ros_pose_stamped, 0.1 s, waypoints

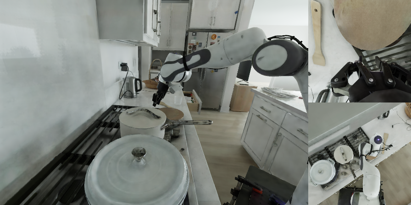R 763 -64 93, 31 7 -95, -19 98 1, 44. Camera 196 586 426, 63 -69 -35, -73 -68 3
pose: {position: {x: 0.7630, y: -0.0636, z: 0.0931}, orientation: {x: -0.093, y: 0.983, z: 0.022, w: 0.157}}
gripper: {position: 0.0439}

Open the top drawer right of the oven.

pose: {position: {x: 0.7311, y: -0.1009, z: 0.1158}, orientation: {x: -0.031, y: 0.982, z: 0.063, w: 0.174}}
gripper: {position: 0.0447}
